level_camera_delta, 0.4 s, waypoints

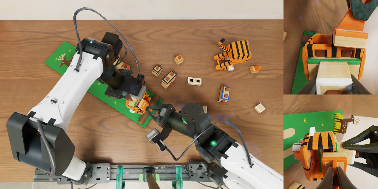R 28 597 150, -78 42 46, -39 -91 16, 5. L -34 604 206, 48 85 -21, -39 0 -92, 31. Camera 784, 0 95 33, 100 0 0

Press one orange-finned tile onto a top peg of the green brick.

R497525480491491496495 L513468514513502494469
